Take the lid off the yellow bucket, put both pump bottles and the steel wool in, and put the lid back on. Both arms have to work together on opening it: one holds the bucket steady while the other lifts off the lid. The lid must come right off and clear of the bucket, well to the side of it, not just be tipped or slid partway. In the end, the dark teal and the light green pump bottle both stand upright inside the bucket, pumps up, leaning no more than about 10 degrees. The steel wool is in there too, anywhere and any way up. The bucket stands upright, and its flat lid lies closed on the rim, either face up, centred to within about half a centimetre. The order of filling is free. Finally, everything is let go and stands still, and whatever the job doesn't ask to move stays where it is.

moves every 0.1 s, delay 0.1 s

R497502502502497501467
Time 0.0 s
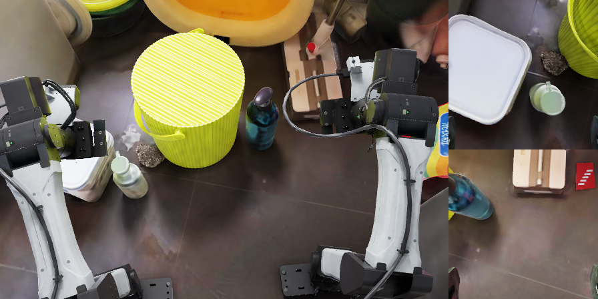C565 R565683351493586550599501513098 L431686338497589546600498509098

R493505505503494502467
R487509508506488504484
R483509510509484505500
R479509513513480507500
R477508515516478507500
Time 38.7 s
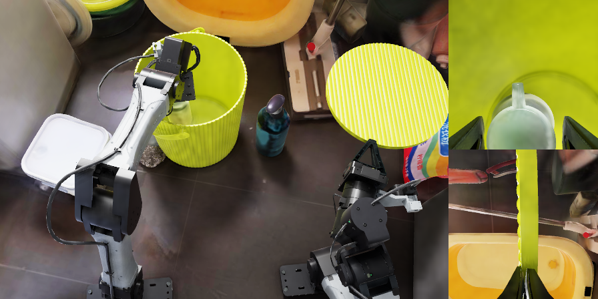C565 R575680335536498593502600501004 L471721391492584554599500515057

L508466486
L512445480503500502500
L514432473504501503500
L509429460505503503500
L500432451505503502500
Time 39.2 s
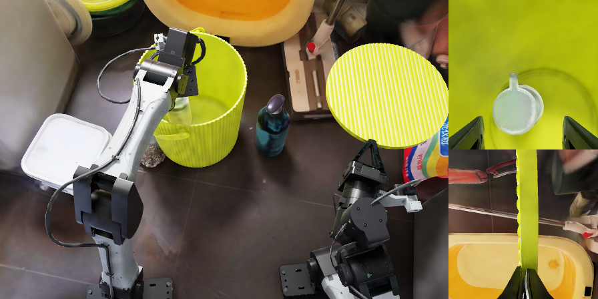C565 R575680335536498593502600501004 L474708387491583555599501514057

L488449447503503501500
L484462451502504501500
L484475454501505501500
L490490466499505501500
L489498467499507501500
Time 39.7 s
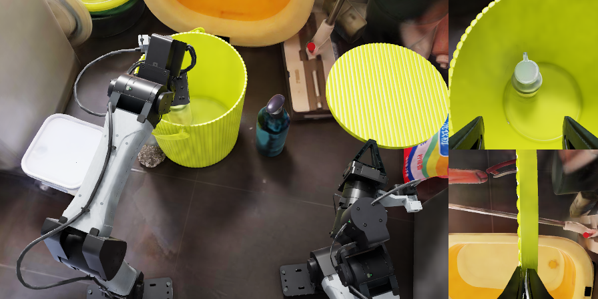C565 R575680335536498593502600501004 L471687370493578563599500511057

L486501465500508499500
L482499460501509498500
L488491472504508497500
L491495475506509497500
L490507475505510498500
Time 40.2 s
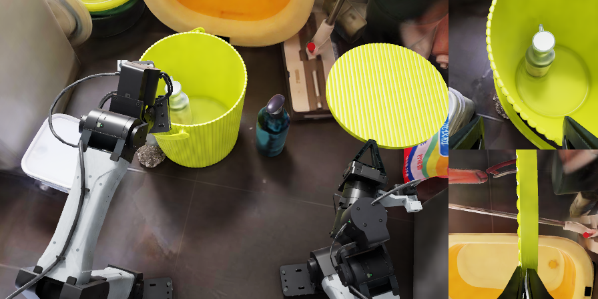C565 R575680335536498593502600501004 L463686356496577564600499507057

L489514475503509498500
L491515478505509498500
L494519482506510498500
L494527483506510498500
L494530486506510498500
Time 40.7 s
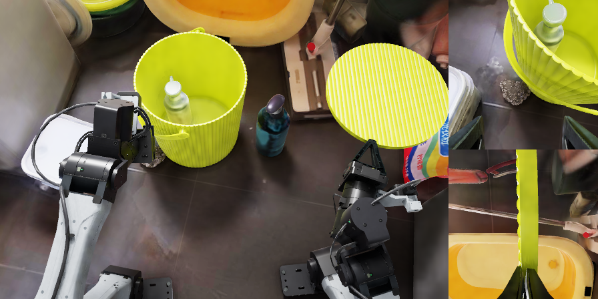C565 R575680335536498593502600501004 L456695344501576565600498502057

L496530490507510498500
L498530493508511499500
L502520498507510499500
L503520499507509499500
L502522499508509499500
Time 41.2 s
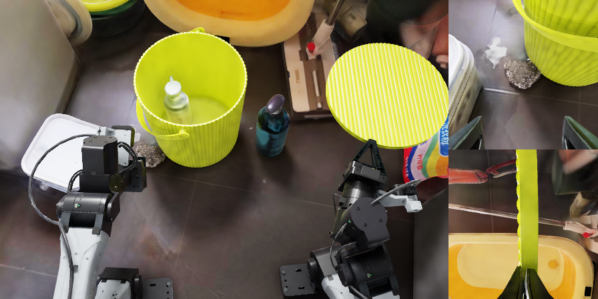C565 R575680335536498593502600501004 L451710337504575567600497497057

L499532495507509499500
L500522497507508499500
L502518499508509500500
L503516501508509500500
L502519499507508500500
